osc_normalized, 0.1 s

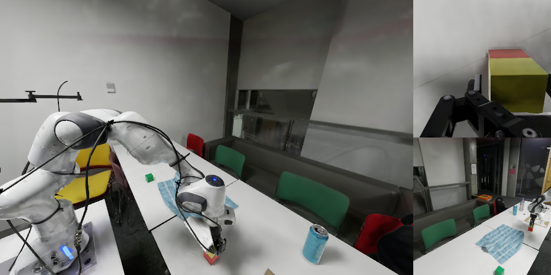R 465 -418 71, 0 1 -100, 1 100 1, 74. Camera 158 -706 708, 64 70 -31, 74 -67 3

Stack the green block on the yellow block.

[0.004, 0.004, 0.087, 0.000, 0.000, 0.000, -1.00]
